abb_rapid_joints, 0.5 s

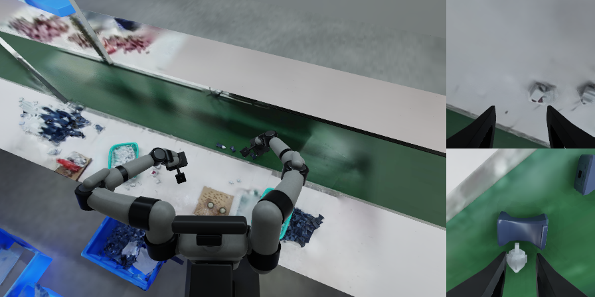R joints -56 27 -69 -53 -22 -11 -60, 521 -212 15, 0 0 -100, 87 50 0, 24. L joints -59 64 -76 -111 -50 -18 -55, 411 208 101, 25 8 -97, -33 94 -1, 42. Camera -136 -44 1198, 50 2 -86, 0 -100 -2
T_ROB_R: MoveAbsJ [-56.0,26.9,-68.6,-53.1,-21.8,-11.1,-60.0], vmax, fine, tool0;
T_ROB_R: g_MoveTo 24.3;
T_ROB_L: MoveAbsJ [-59.5,64.5,-75.6,-110.7,-49.9,-17.8,-55.0], vmax, fine, tool0;
T_ROB_L: g_MoveTo 42.3;

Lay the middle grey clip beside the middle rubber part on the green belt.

T_ROB_R: MoveAbsJ [-66.5,39.6,-81.2,-87.2,1.9,29.7,-57.5], vmax, fine, tool0;
T_ROB_R: g_MoveTo 36.3;
T_ROB_L: g_MoveTo 43.0;
